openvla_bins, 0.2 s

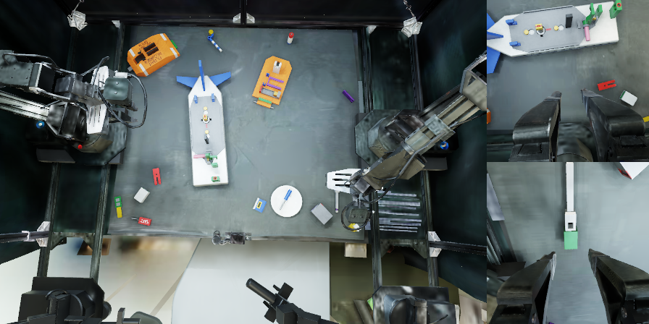R 302 57 904, 0 11 99, -100 -5 1, 35. L -275 -118 738, 48 17 86, -2 98 -18, 21. Camera 963, 0 -18 -98

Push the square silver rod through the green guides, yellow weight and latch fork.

128 128 134 128 128 128 140 128 128 128 128 128 128 86
